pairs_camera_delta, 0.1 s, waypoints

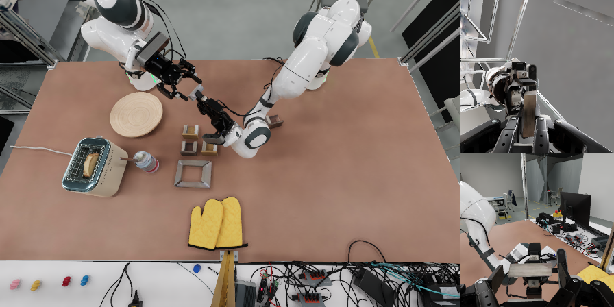R -124 -217 632, 82 56 11, -51 81 -30, 82. L -116 -207 639, -59 -58 -57, 63 12 -77, 17. Camera 931, -1 -35 -94

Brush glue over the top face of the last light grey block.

R: position x=-61 y=-23 z=-4 rotation rx=+0.3 ry=-0.1 rz=+0.0 grip=-1 | L: position x=-1 y=+0 z=+0 rotation rx=-0.2 ry=+0.0 rz=+0.1 grip=-17
